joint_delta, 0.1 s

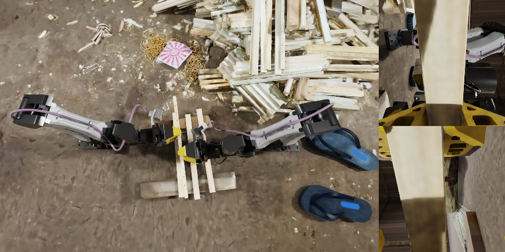R joints 104 85 32 51 7 90, -88 21 213, -13 99 -5, 1 -5 -100, 94. L joints -99 65 21 42 -17 -90, -11 38 224, 13 -99 -4, 0 -4 100, 23. Camera -221 -3 1031, 28 0 -96, 1 -100 0

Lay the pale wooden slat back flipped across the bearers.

R496500516499492498500 L501496502502502501489
